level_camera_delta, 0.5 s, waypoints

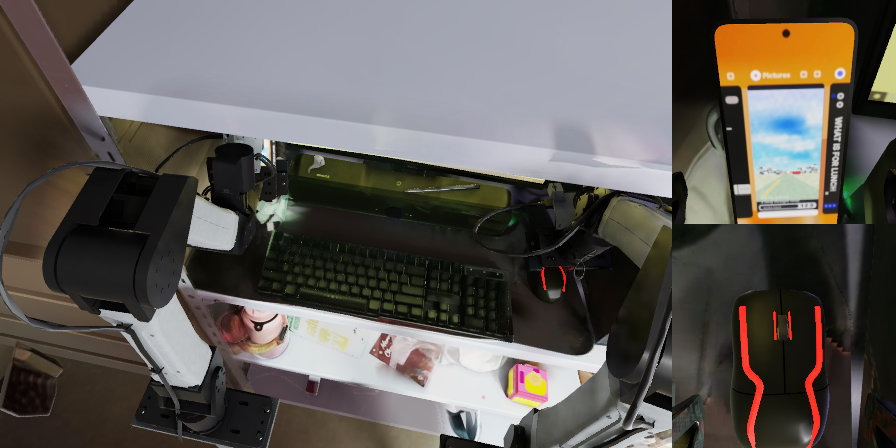R 396 652 407, 15 93 32, 99 -14 -6, 79. L -156 597 589, -2 34 94, 100 4 0, 95. Camera 718, 0 80 59, 100 -1 0

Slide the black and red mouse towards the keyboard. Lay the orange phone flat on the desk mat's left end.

R503532497500501500501 L504508537503499499501
